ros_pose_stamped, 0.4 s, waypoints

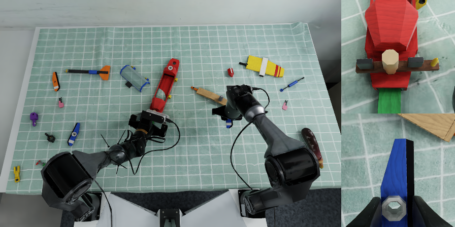R 308 -238 84, 5 -10 -99, -6 -99 10, 25. L 317 66 43, 68 -24 -69, -34 -94 -1, 96. Camera 6 0 928, 36 -1 -93, -2 -100 0
right_pose: {position: {x: 0.3080, y: -0.2375, z: 0.0842}, orientation: {x: 0.998, y: -0.027, z: 0.025, w: 0.052}}
right_gripper: {position: 0.0253}
left_pose: {position: {x: 0.3171, y: 0.0663, z: 0.0430}, orientation: {x: 0.906, y: -0.160, z: 0.387, w: 0.062}}
left_gripper: {position: 0.0965}

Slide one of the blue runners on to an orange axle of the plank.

right_pose: {position: {x: 0.1995, y: -0.1195, z: 0.0564}, orientation: {x: 0.979, y: 0.124, z: 0.146, w: 0.069}}
right_gripper: {position: 0.0129}
left_pose: {position: {x: 0.3172, y: 0.0663, z: 0.0430}, orientation: {x: 0.906, y: -0.159, z: 0.387, w: 0.062}}
left_gripper: {position: 0.0966}
